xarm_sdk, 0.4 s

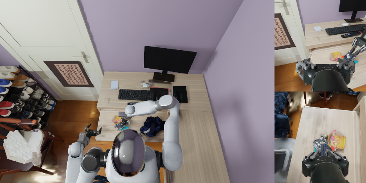R 368 140 80, -3 35 -93, 99 11 0, 19. L 305 346 202, 80 -20 -57, -25 -97 -2, 102. Camera -100 -45 1422, 53 3 -85, 2 -100 -2
right.set_servo_cartesian([368.0, 140.3, 79.8, 179.8, -20.9, 96.2])
right.set_gripper_position(160)
left.set_servo_cartesian([305.2, 346.2, 202.0, -177.9, -55.3, -16.3])
left.set_gripper_position(850)

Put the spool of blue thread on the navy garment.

right.set_servo_cartesian([376.8, 103.6, 89.9, 180.3, -21.0, 94.9])
right.set_gripper_position(0)
